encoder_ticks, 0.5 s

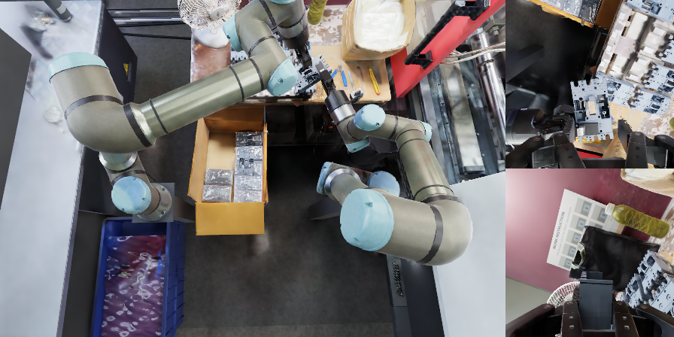R joints 74 -114 147 -34 -306 -289, 438 -242 249, 94 34 0, 12 -32 -94, 30. L joints 26 -74 75 -112 -93 6, 410 -155 357, 11 -33 -94, 94 34 0, 55. Camera -143 21 1109, 24 -1 -97, -3 -100 0
2893,756,3723,1658,-1434,-1244,30,2341,1210,2900,777,993,2117,55

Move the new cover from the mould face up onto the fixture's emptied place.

2894,757,3723,1655,-1434,-1239,0,2338,1224,2906,767,998,2096,55
